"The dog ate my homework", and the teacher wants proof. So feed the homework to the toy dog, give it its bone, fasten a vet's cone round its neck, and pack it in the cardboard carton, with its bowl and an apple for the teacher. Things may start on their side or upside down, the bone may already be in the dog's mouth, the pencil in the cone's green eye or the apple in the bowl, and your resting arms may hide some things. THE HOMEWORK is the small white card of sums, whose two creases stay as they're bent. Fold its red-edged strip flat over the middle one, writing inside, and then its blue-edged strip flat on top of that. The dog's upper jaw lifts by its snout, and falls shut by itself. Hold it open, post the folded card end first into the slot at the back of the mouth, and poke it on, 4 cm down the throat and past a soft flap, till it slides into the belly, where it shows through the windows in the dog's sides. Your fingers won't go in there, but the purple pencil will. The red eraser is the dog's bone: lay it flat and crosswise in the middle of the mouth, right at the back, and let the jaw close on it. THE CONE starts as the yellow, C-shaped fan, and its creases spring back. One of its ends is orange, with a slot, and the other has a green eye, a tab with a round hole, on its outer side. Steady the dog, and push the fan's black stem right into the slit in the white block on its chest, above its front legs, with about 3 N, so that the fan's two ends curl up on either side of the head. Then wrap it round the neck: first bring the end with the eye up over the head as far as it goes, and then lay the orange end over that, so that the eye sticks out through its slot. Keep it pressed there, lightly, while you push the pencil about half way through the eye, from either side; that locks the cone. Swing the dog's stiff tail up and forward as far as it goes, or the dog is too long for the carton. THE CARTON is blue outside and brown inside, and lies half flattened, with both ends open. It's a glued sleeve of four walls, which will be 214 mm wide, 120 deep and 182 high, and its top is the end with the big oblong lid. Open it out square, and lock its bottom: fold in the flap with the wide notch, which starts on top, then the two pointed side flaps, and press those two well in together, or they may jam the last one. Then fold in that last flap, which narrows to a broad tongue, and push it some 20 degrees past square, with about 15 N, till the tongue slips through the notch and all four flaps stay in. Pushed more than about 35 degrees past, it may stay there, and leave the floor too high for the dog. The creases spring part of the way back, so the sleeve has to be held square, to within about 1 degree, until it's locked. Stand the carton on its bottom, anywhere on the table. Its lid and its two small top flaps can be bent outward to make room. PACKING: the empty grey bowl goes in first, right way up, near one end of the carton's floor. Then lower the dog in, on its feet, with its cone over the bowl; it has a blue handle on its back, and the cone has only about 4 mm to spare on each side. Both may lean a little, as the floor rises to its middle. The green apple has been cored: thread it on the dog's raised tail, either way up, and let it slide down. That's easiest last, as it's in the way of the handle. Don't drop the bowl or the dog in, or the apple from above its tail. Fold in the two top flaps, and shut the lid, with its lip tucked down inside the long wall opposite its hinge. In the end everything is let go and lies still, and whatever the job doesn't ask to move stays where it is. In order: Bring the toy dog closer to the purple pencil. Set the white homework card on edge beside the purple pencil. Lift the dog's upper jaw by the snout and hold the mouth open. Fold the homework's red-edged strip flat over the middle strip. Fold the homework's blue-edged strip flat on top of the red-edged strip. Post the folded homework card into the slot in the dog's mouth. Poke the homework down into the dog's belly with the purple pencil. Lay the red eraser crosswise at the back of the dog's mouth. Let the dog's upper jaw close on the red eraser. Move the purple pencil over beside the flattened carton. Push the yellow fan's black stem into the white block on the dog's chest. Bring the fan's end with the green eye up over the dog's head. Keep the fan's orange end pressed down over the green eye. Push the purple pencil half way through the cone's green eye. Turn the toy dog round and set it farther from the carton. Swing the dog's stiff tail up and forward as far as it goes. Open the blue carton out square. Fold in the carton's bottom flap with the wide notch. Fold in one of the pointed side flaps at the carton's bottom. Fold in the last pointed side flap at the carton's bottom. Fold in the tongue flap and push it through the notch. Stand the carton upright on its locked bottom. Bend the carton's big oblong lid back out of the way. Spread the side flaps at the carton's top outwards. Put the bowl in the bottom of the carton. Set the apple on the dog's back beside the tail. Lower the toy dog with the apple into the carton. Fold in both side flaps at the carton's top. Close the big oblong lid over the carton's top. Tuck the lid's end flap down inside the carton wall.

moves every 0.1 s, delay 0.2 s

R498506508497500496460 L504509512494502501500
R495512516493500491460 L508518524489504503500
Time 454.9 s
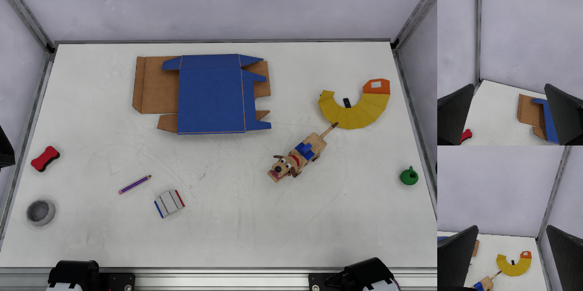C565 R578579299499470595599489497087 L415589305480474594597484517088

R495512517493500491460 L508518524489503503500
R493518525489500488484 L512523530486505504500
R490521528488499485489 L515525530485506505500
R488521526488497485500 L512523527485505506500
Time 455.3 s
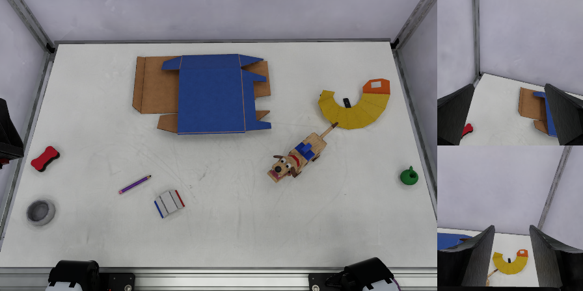C565 R578581302500473596599484496040 L417594310482482597598486516088

R486522526488496483500 L513526527484505507500
R486522524488495483500 L515526526484506507500
R487520521489495484500 L515519520487506506500
R487522522488495483500 L515518518488506506500
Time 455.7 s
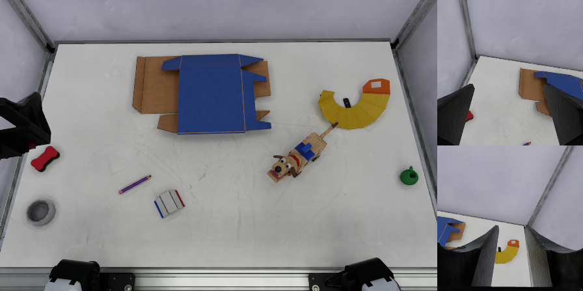C565 R576588311498486599595468498034 L421606322489503599599494511088

R487522522488495483500 L516517517488507507500
R487519519490494484500 L515513514490507506500
R487519518490494484500 L517515515488508507500
R487519518490493483500 L519517515487508507500
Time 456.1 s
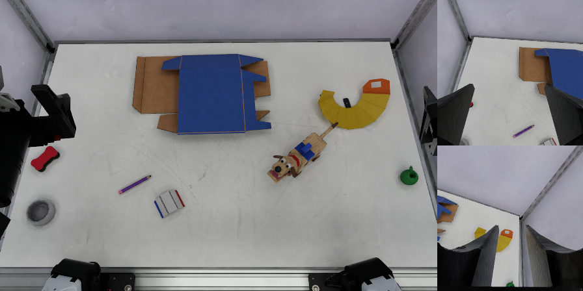C565 R574595318496499600590456503034 L426615328493518598600501507088

R488515514491493485500 L518512512490508506500
R487518516490492484500 L519516511488509506500
R487520516490491483500 L519519510487509507500
R488513511492492486500 L517509506491508505500
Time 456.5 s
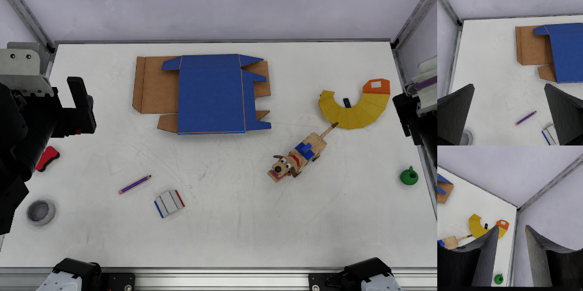C565 R572602324493512599582444512034 L431625335498535594600508499088

R487516512492491485500 L520512507490510506500
R486518513490490484500 L521516507487510507500
R488512509493491487500 L517508505491508505500
R487516511491490486500 L520514505488509506500
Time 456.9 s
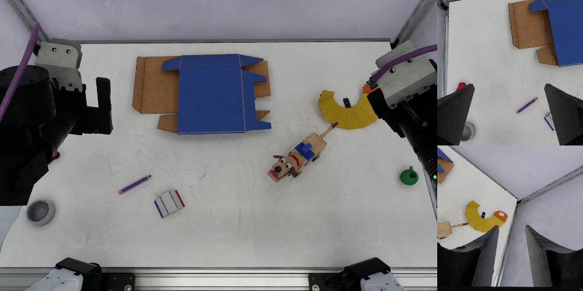C565 R570610330491525596572434523034 L436635338502550586599513490088

R487518512490489485500 L520518502487510507500
R488511507493490488500 L516509502491509505500
R487514508493489487500 L518515501488510506500
R486517509491488486500 L518519498486510507500
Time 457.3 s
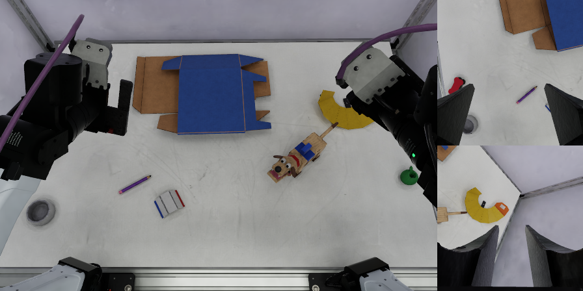C565 R568618336490539592560429537034 L442643341505564577596518479088

R485523511489486483500 L522523497484512509500
R484530513486484482500 L525529495482513510500
R484531511486483482500 L523532491481513511500
R485529509486482483500 L520530489481513510500
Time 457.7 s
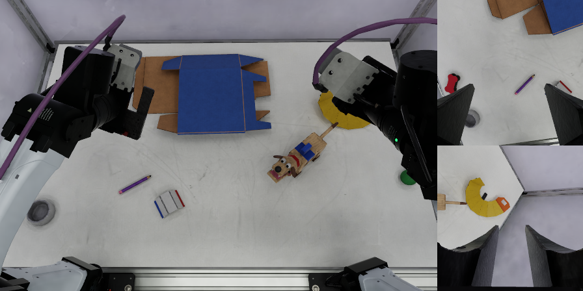C565 R566626340490551585545426550034 L448653341506576564592521467088

R484528507486481484500 L518529486481513510500
R484529507486481484500 L517529484481513510500
R484530505486480485500 L517530482480514511500
R484530503485480485500 L516530481480514511500
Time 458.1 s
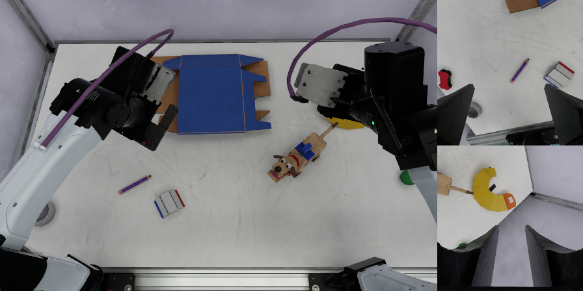C565 R563638344490567574524430567034 L455666338503589545585522452088

R484530502485479486500 L515530480480514511500
R484531501484479487500 L513530478480513511500
R484531499484478488500 L511530476480513512500
R484531498484478489500 L510530475480513512500
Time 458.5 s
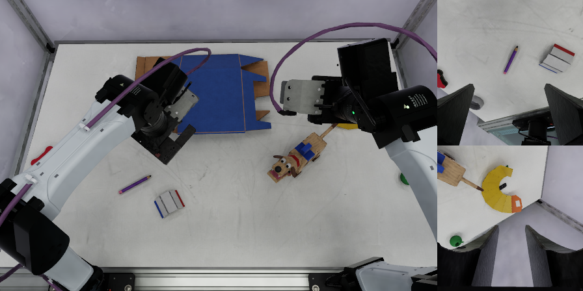C565 R561650347491579560503440580034 L460679333495597525575520437088

R484530496483477490500 L508530474479513512500
R484530495483477490500 L507530473479513512500
R486519494488482494500 L503518480485509508500
R487520492487482494500 L502517479485509509500
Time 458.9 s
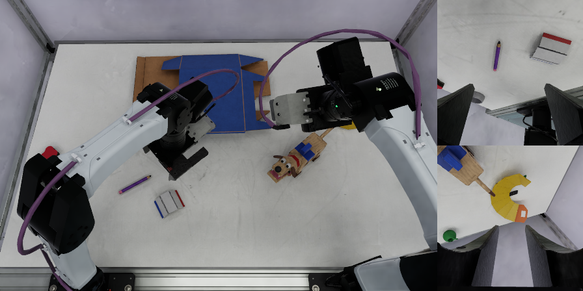C565 R559661348492590544481456588034 L464691327485599506564515424088

R487521491486481495500 L501518477484509509500
R486528489482479494500 L500522475482509511500
R485533488481478494500 L499523475482509511500
R487523488485482496500 L498513480486507508500
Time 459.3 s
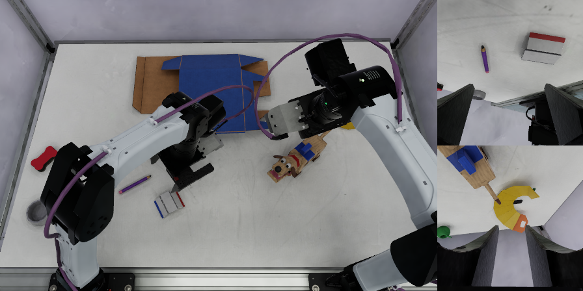C565 R557669348494595531465468588034 L466700322476597495556509418088

R488517487487484497500 L497503485490505506500
R489513487488485498500 L496498487492503504500
R489514487487486499500 L495498487492503505500
R490511488489488499500 L495498488492502504500
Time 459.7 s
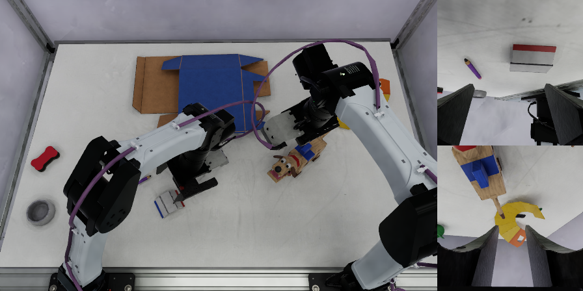C565 R555678347496598518451483585034 L467707318469594487550504413088

R490509487490490500500 L495497489493502504500
R491506487491491500500 L495495490494501503500
R491506487491491501500 L495494491494501503500
R491507487491492500500 L495493491494501503500
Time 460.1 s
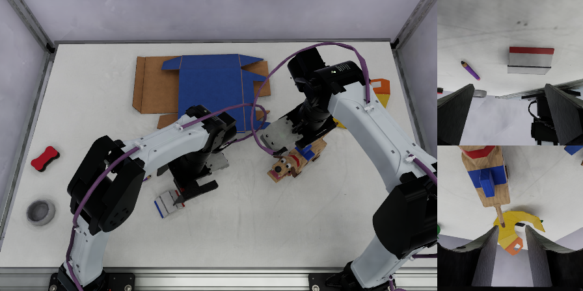C565 R555682347498599510443490582034 L467708317468593485549503413088

R491505488492493501500 L495493491494501503500
R492504488492494501500 L495493491494501503500
R492505488492493501500 L495493492495501503500
R492504488492494501500 L496494492495501502500
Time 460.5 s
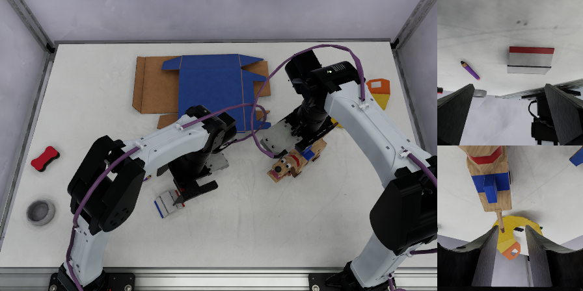C565 R554684346498600506439494579034 L467708317467593485549503413088

R492501488493495501500 L496494493496501502500
R493499489494496501500 L497494494496501502500
R493497489495497501500 L497494494496501502500
R493497490495497501500 L497495494496501502500
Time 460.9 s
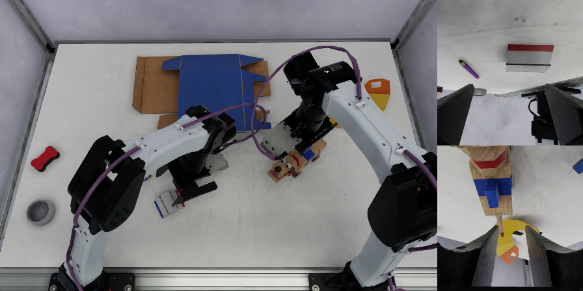C565 R554686345499600503437497578034 L466708316467593484548502413088

R493497490495497501500 L497495495497500502500
R493497490495497501500 L498495495497500501500
R493498489495498501500 L498495495497500501500
R493498489495498501500 L498495495497500501500
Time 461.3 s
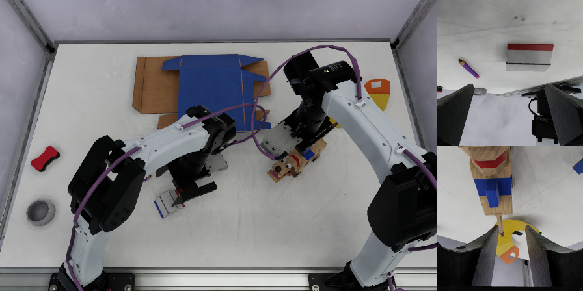C565 R554686345499600503437497577034 L466707316466593484548502412088

R493498489495498501500 L498495495497500501500
R493498489495498501500 L498495495497500502500
R493498489495498501500 L498495496497500502500
R493498489495498501500 L498496497
R494498491496498501500 L500497499
R497499493497499501500 L500497500
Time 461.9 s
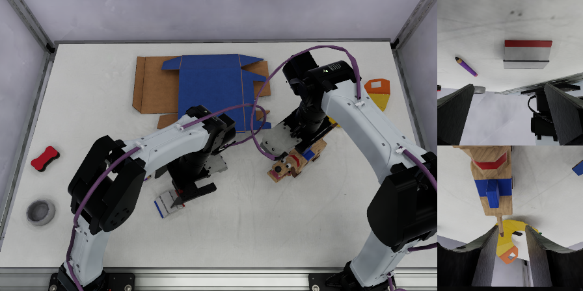C565 R553686345499600502436498577034 L466707315465592482548501412088

R499500496 L501497500
R500500498 L501497500
L501497500
L501497500
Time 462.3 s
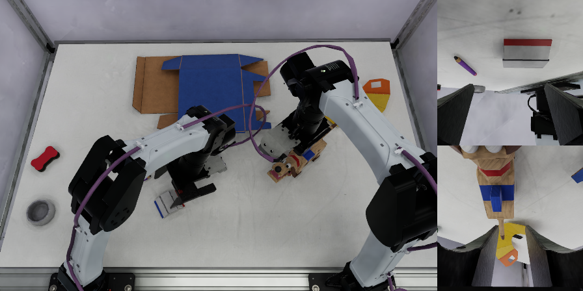C565 R552686343498600499435499576034 L465707315465592481548500412088

L501497500
R500503491 L502502494500501500492
R499507484 L503506488500502500492
R499512479 L503512486500502500494
R499511480 L502516486
R498503490504502502500 L502513493
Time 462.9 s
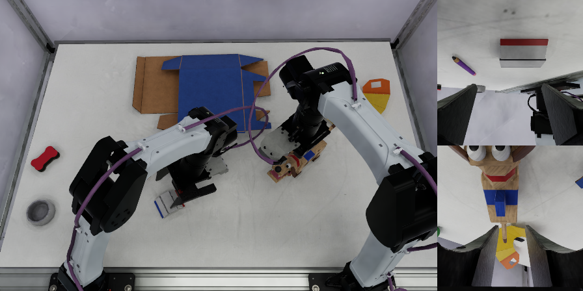C565 R552688340499600496434502575034 L466707313464591481547500411081

R499503498505503502500 L502513498502499498500
R499506501505503502500 L501513500502498498500
R499509500504503502500 L500514499502498499500
R499507500504502502500 L499513499
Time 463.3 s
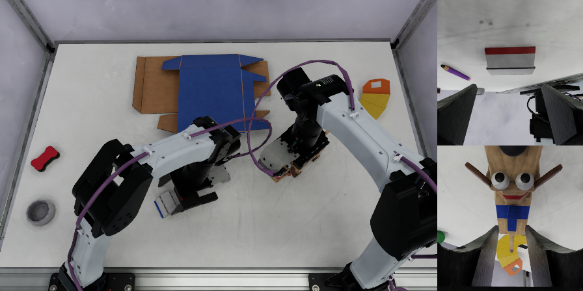C565 R552691336499600495434503575034 L467710311463591481544499410081

R499505502504502502500 L499513499
R499505502504502502500 L498514499
R499506501504502501500 L498515499
R500506500503502501500 L498514499
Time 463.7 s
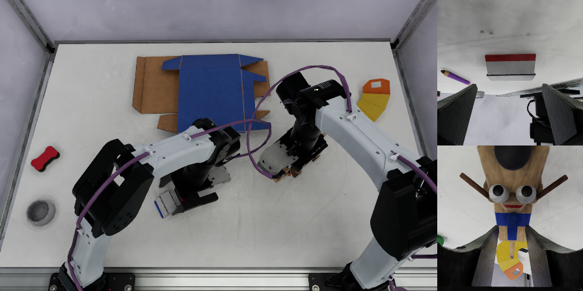C565 R552694336499600495434503575034 L467712311464592482544499410081

R500504501503502501500 L498512499
R500501501503502501500 L498509498
R500501500503502501500 L497507498
R501501499503502501500 L497507498
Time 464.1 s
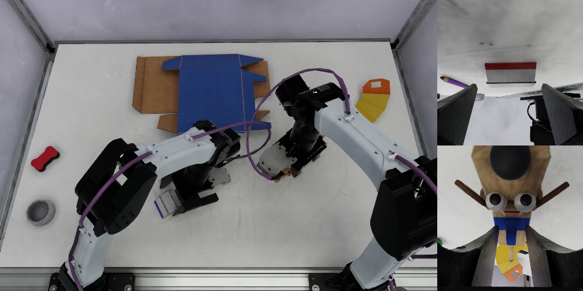C565 R551696336499600496434502575034 L467714311464592482544499410081

R501501499502502501500 L497506498
R501499499502502501500 L497506498
R501498500503502501500 L497506498
R501498500503502501500 L497506498
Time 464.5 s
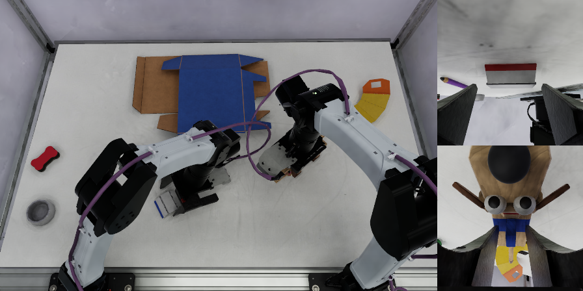C565 R551696336498600496434502575034 L467714311464592482544499410081

R501498500503502501500 L497506498
R501498500503502501500 L497506498
R501498500502502501500 L498505499
R501498500502502501500 L500504500
R500497500 L499503500
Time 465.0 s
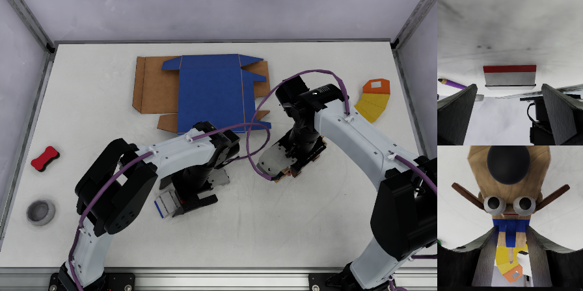C565 R551697336498600496434502575034 L467715310464591482544499410081

R500498500 L499503499
R501498500 L499503500
R501498500 L499503499
R501498500 L499503499
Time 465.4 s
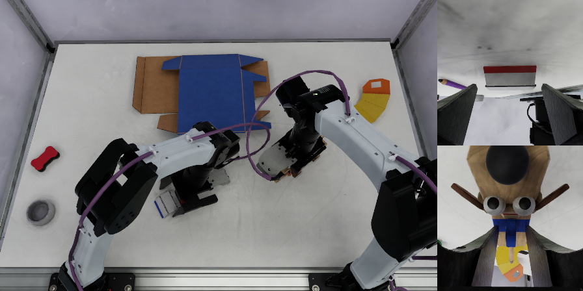C565 R551696336498600497435501576034 L467715310464592482544499410081

R501498500 L499503499
R501498499 L499503499
R500498500 L499503500
L499503500
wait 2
R500500500501500500466 L499501500500499500463
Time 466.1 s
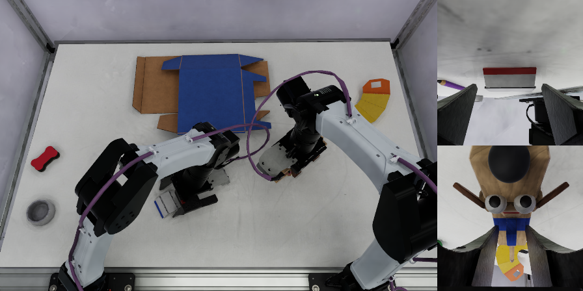C565 R551696336498600498435500576034 L467715310464592482545500411081

R500500500501500500466 L499501499500500500464
R500500500500500500478 L499501499500500500474
R501500500500500500489 L499501500500500500490
R500500500500500500489 L499501500500500500490
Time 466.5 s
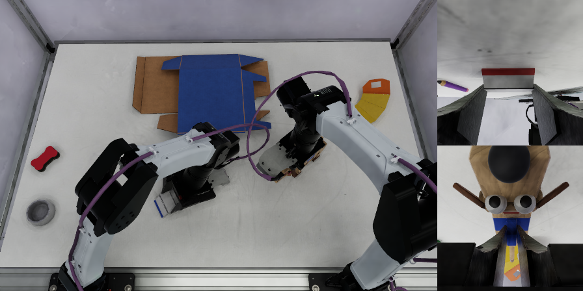C565 R551696336497600498435500576012 L467715310464592482545500411055

R500500500500500500489 L499501500500500500490
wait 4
R500491500 L498490500501499499490
R499481499500501500490 L497480501
R493478496500505500490 L493474504503498494490
R488474494500508500490 L489469508506497490490
R480474492502514499490 L482467513510495484490
R474476488502519499490 L481470519513495479490
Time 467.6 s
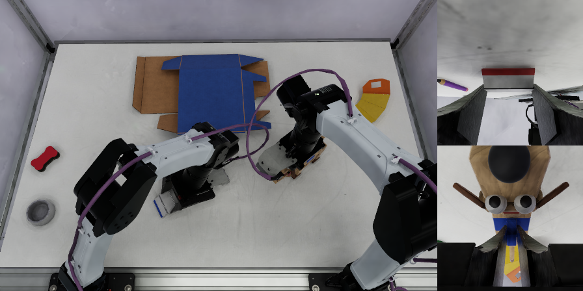C565 R550694335496600496437501577012 L466714310465592482546500411055

R469478485502525498490 L481477522515496475490
R467480483502528498490 L484483525517497474490
R467482483502531498490 L487487526518498473490
R468486483501532498490 L489488528519499473490
